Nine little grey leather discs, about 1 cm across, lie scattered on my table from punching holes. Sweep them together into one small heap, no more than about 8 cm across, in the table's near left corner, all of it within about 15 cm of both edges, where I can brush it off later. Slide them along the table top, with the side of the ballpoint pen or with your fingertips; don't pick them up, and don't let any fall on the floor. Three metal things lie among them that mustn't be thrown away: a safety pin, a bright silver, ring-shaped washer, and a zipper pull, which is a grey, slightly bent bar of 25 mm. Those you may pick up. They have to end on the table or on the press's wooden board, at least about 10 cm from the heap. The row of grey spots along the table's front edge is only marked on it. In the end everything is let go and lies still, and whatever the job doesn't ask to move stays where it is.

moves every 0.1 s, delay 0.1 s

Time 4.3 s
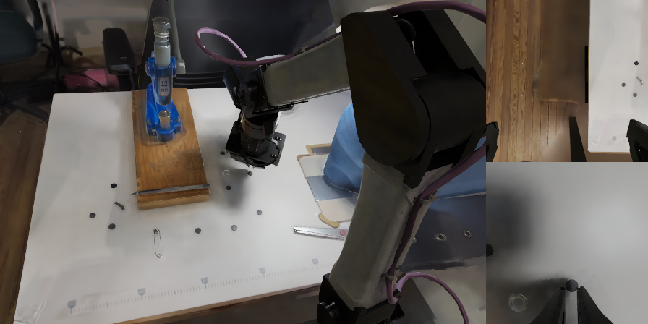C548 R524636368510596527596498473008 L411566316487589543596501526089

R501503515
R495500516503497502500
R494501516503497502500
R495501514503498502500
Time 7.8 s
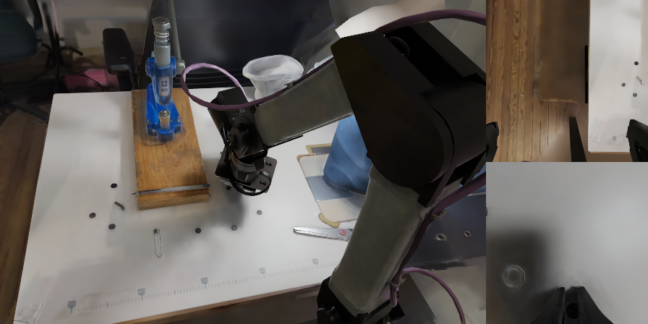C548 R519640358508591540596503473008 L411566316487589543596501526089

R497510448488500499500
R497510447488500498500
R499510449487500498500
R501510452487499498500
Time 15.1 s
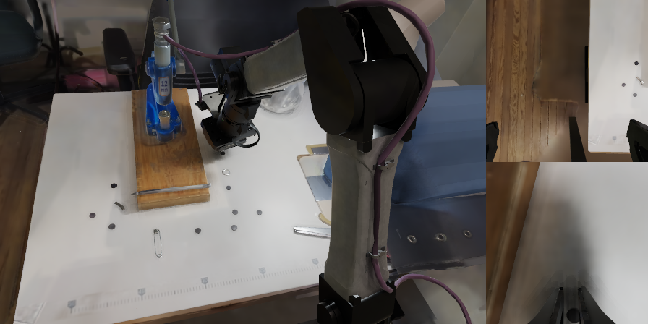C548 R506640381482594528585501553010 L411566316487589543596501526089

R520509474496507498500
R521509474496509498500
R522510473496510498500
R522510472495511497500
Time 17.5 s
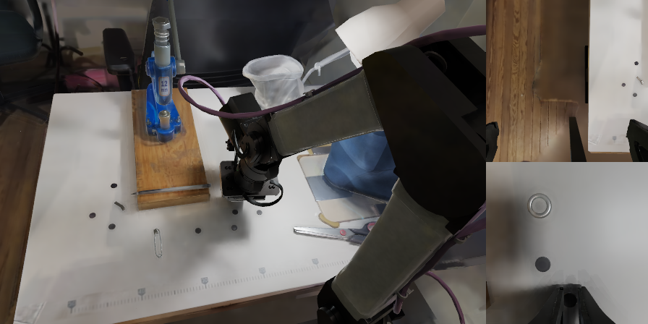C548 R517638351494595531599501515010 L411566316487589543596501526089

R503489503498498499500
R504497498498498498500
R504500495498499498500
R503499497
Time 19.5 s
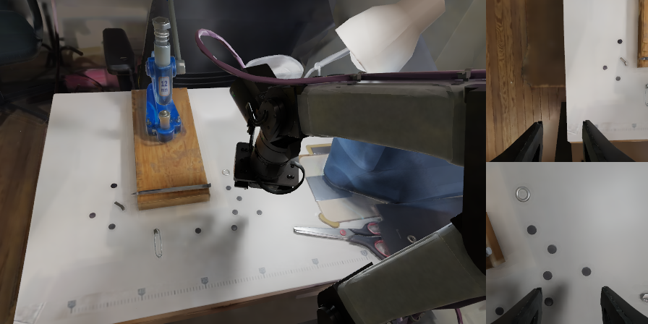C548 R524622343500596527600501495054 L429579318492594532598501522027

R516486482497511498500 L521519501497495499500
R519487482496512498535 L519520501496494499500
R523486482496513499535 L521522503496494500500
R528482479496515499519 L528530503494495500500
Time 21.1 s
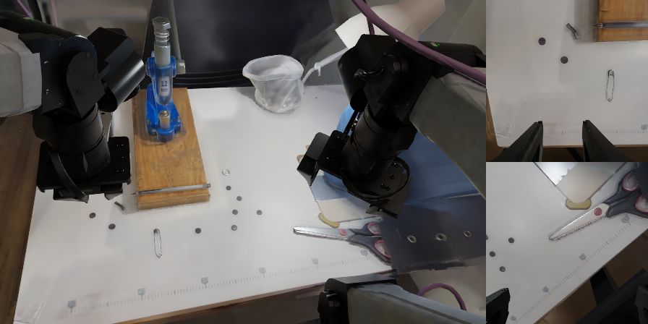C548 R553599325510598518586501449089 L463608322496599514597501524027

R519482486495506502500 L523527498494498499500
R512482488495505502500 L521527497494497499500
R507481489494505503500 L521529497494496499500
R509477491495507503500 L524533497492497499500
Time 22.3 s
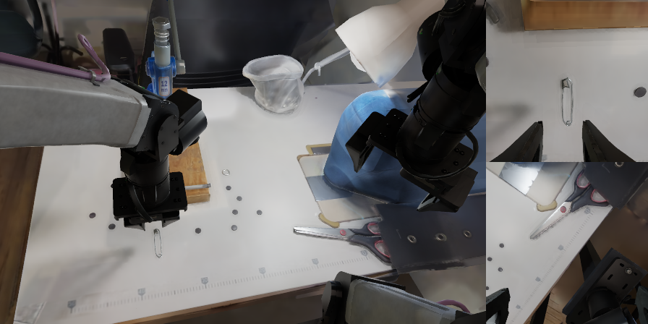C548 R562587320510599511577500436089 L480629324500600504597499524027

L502514493495498501500
L502514492495499501500
L502512493495499501500
L500510492495499502500
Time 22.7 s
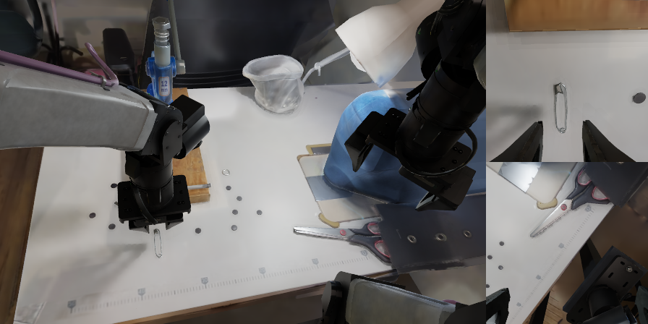C548 R562587320509599511577500436089 L482632324501600503597498524027

L499508491495499502500
L498505491496499502500
L498504492496499502500
L498504492496499502500
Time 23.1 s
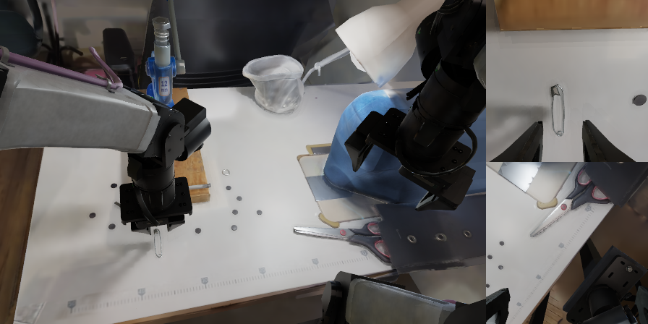C548 R561587320509599511577500436089 L482632324501600503597498525027

L497504492496499502500
L497504492496499502500
L497503493496499502500
L498502494497500502500
L499501496
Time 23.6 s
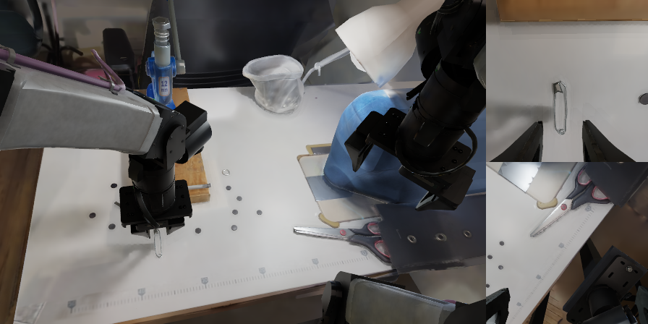C548 R561587320509599511577500436089 L481634322499600499597501526027

hold
hold
hold
L500499502
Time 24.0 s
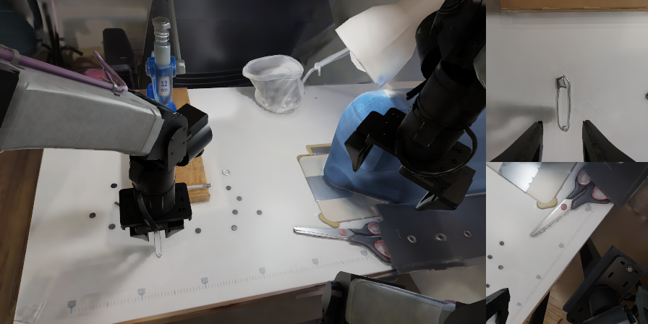C548 R561587320509599511577500436089 L481634322499600499597501525027

L500499502
L500499502
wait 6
L500506501501499500500
L500511500
L499514499500498500500
L498514498
L498514497
L498514496
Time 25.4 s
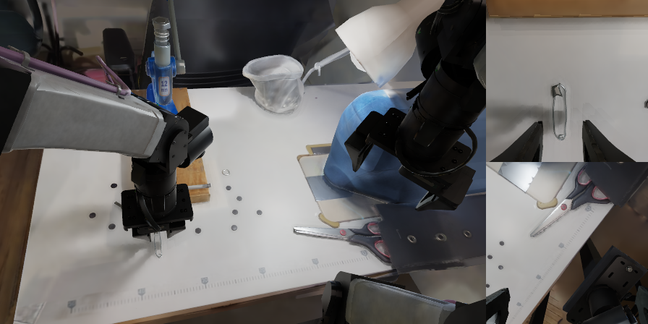C548 R561587320509599511577500436089 L482636323499600499597501526027

L498514496
L497514496
L497514496
L498512496
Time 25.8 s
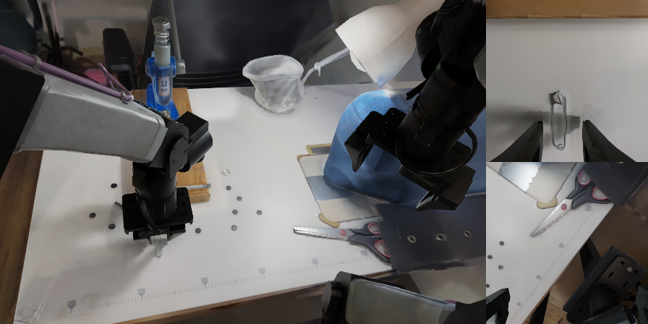C548 R561587320509599511577500436089 L482639323499600499597501526027

L498510496
L498507496
L497506496
L497506495
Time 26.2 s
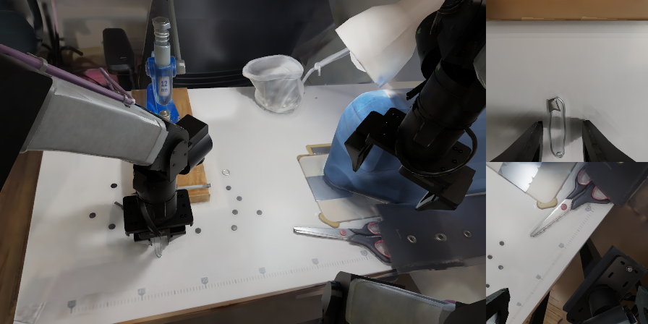C548 R561587320509599511577500436089 L482639323499600499597501526027

L497506495
L497506495
L497506495
L497506495
L497506495499499500481
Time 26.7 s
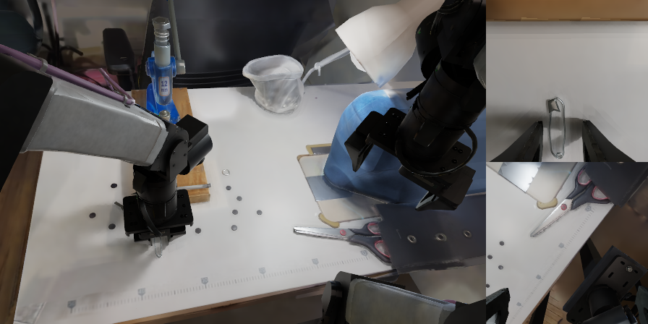C548 R561587320509599511577500436089 L482640323499600499597501526027

L497506495499499500481
L496506494499499501490
L496505493
L496505493
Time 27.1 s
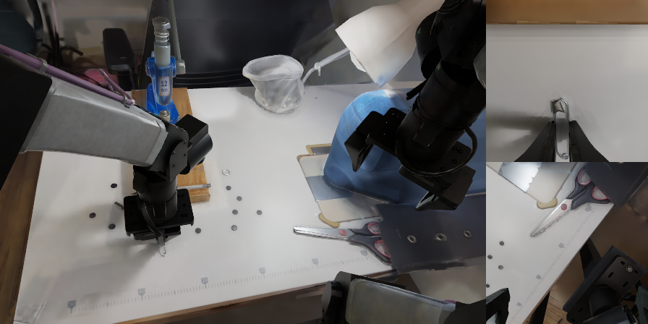C548 R561587320509599511577500436089 L482640323500600500596500527008

L496505493
L496505493
L496506493
L495506494
L495505494
L496505494
L496506493
L496505493
L496505493
L496500493
L496494493
L490481498498502501500
L484468503498505501500
L476463513499507501500
L471461525502507499500
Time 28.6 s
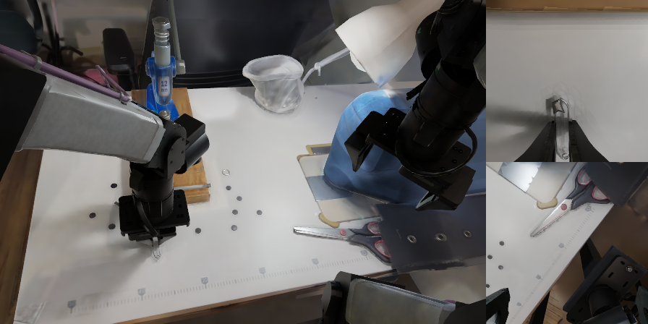C548 R561587320509599511577500436089 L478635325498600497597502525008

L469467528503508499500
L466476526502510499500
L466481526501511500500
L466485528501511500500
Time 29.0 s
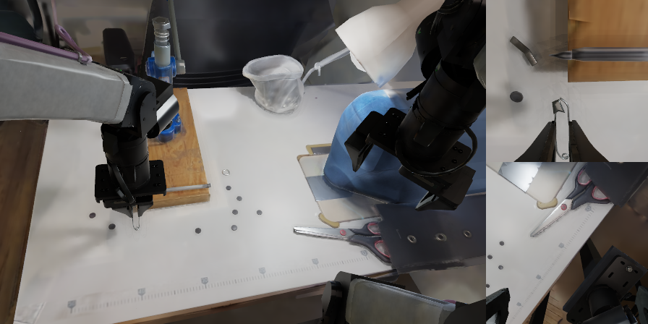C548 R562587320509599511577500436089 L468630332499600498597501522008

L466492529501511500500
L465499527500511500500
L465501526499511500500
L466503528500511500500
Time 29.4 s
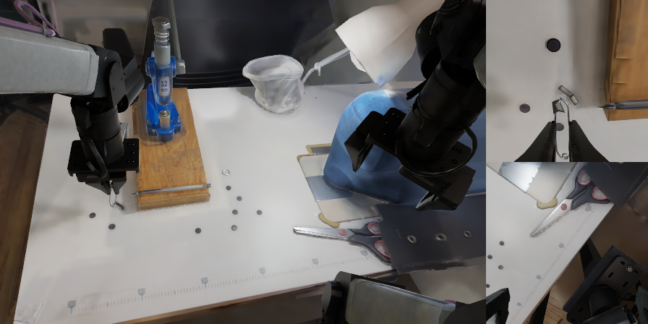C548 R561587320509599511577500436089 L456629341500600498599501517008

L469504528501511500500
L472506525501511500500
L478504520501510500500
L484506517501509500500
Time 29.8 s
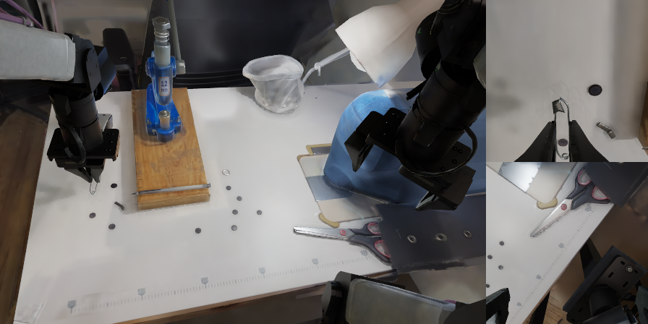C548 R561587320509599511577500436089 L447633349500600497599501511008

L488506514501508500500
L490507513502506500500
L491507512502505500500
L492505513503504500500
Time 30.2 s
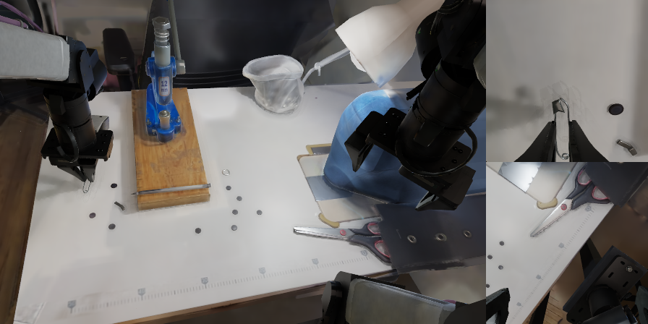C548 R561587320509599511577500436089 L444636350500600496600501506008

L492503514503504500500
L493503514504504500500
L493502514504504500500
L493502513504503500500
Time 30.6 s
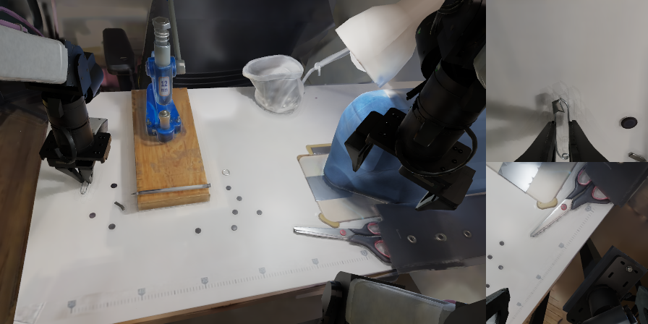C548 R561587320509599511577500436089 L443638351500600496600500504008

L494501511503503500500
L495499510503502500500
L496498510503502500500
L497496510503502500500
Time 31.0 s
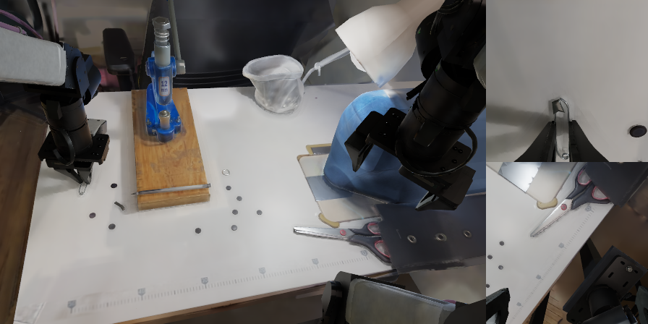C548 R562587320509599511577500436089 L442640352500600496600500503008

L497496510503502500500
L497496510503502500500
L498497507
L499499504
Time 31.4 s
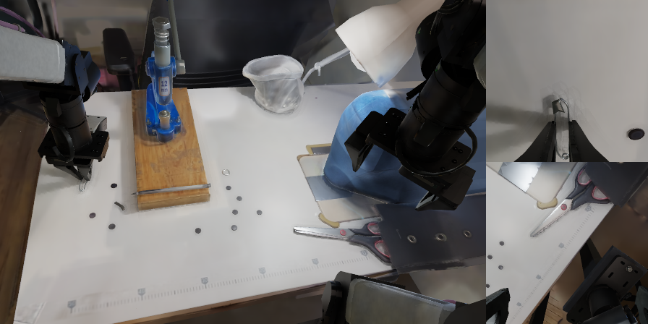C548 R562587320509599511577500436089 L441639354500600498600500502008

hold
hold
hold
hold
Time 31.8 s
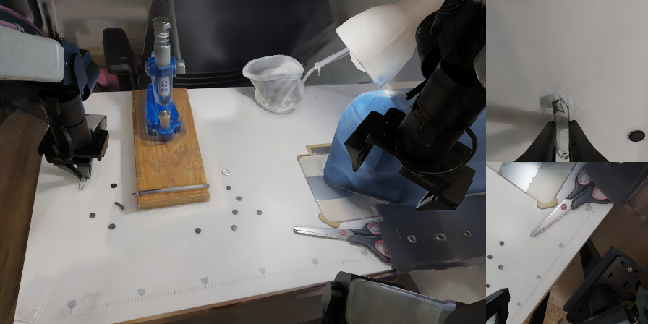C548 R562587320509599511577500436089 L441639354500600498600500501008

hold
L500500500500499500519
L500500500500499500519
L500500500500499500511
hold
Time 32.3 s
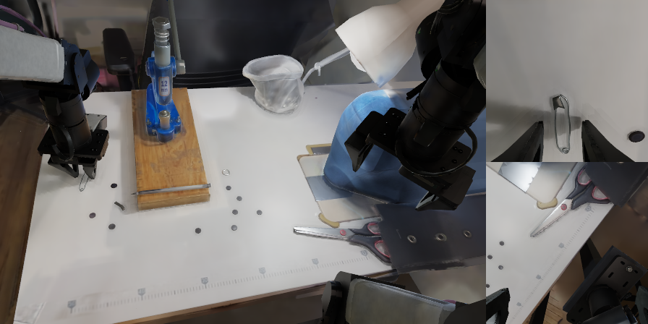C548 R562587320509599511577500436089 L441639354500600499600500501026

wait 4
L500493500
L500486500
L505482489506502500500
L510480476511504500500
L516481464515505500500
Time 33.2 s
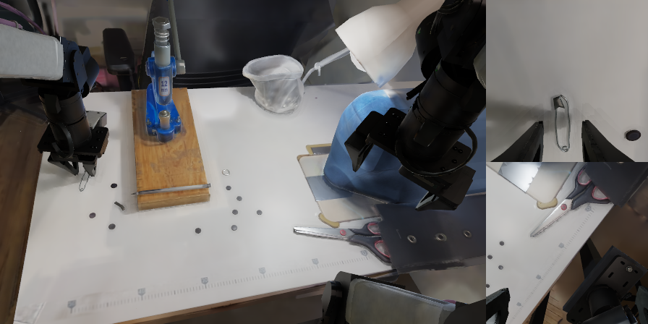C548 R562587320509599511577500436089 L441638351500600500600500501026

L518479469518505500500
L519483481519505500500
L514489492515503500500
L511494494513502500482
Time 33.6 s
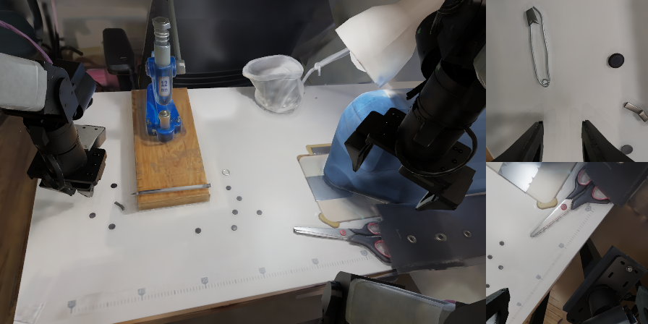C548 R562587320509599511577500436089 L446633339500599512600501496026

L509496493511502499482
L509496490510502499491
L509494492510502499500
L508494495510502499500
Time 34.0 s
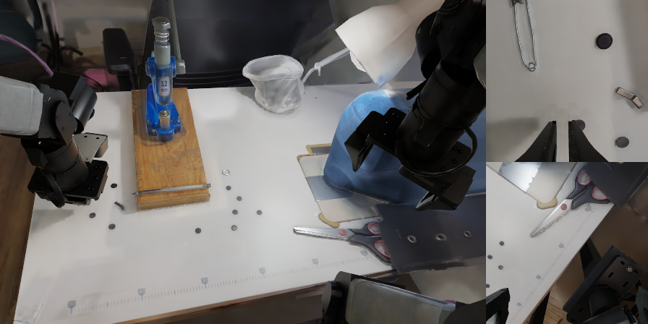C548 R562587320509599511577500436089 L447634336500598519600501495008

L508495495509502499500
L507495494508501500500
L507495494507501500500
L507495494507501500500
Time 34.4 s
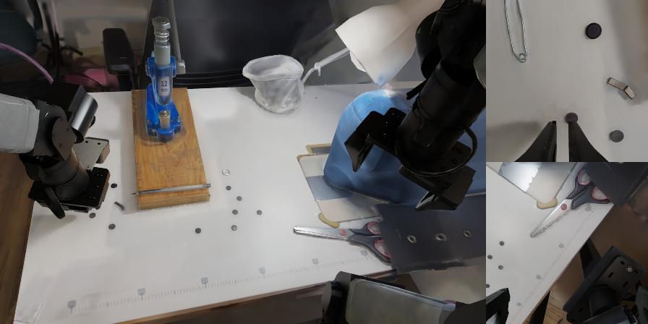C548 R562587320509599511577500436089 L449634334501597524600501493008

L505495496506501499500
L503495498505501499500
L502495500504501499500
L502495499503501499500
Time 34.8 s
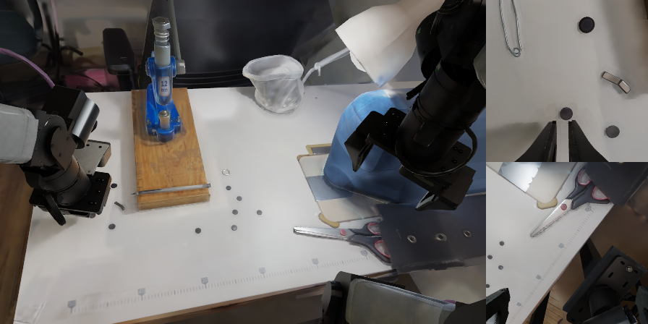C548 R562587320509599511577500436089 L450634333501597526600501493008

L503495499503501500500
L503495498503501500500
L502496499
L502498499
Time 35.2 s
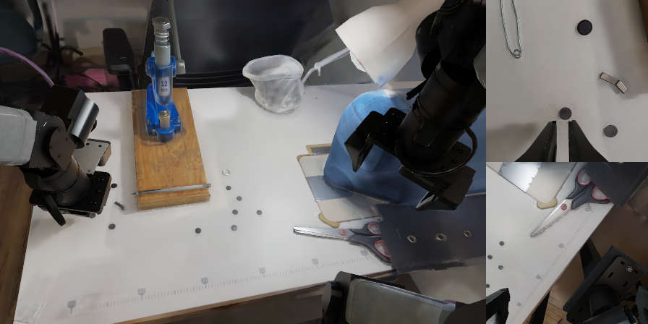C548 R562587320509599511577500436089 L450633333501596528600501493008

hold
hold
hold
hold
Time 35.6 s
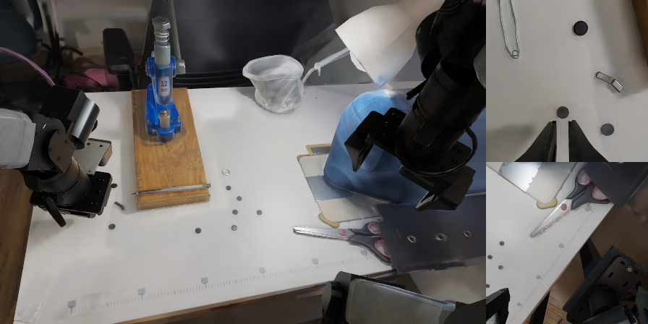C548 R562587320509599511577500436089 L450633333501596529600501492008

hold
L500504510
L500508520
L500514522
L500516523
L500514516
L500510513
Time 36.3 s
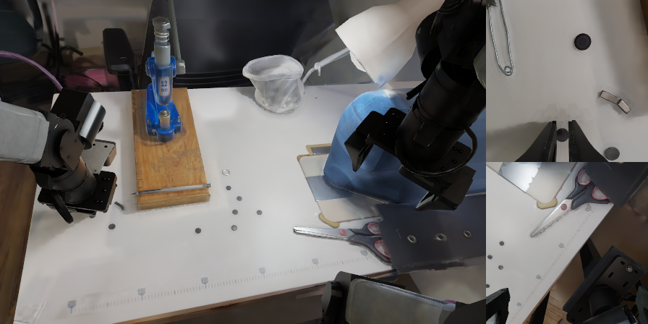C548 R562587320509599511577500436089 L451638337501596527600501492008

L500507511
L500507509
L500507507
L500506505
